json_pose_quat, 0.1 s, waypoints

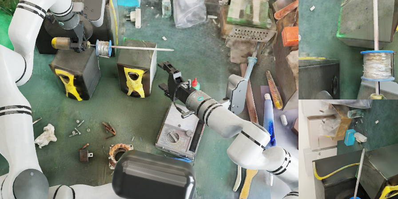R 396 28 268, 60 68 -42, -44 -15 -88, 63. L 480 293 224, 17 -3 -99, -98 -15 -16, 24. Camera -89 -41 1106, 44 10 -89, 22 -98 0
{"right": {"position": [0.396, 0.028, 0.268], "rotation": [0.522, -0.748, 0.388, -0.131], "gripper": 0.063}, "left": {"position": [0.480, 0.293, 0.224], "rotation": [0.042, -0.755, 0.651, -0.073], "gripper": 0.024}}

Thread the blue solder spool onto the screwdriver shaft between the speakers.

{"right": {"position": [0.395, 0.029, 0.268], "rotation": [0.526, -0.746, 0.388, -0.131], "gripper": 0.064}, "left": {"position": [0.480, 0.295, 0.223], "rotation": [0.043, -0.759, 0.646, -0.074], "gripper": 0.000}}
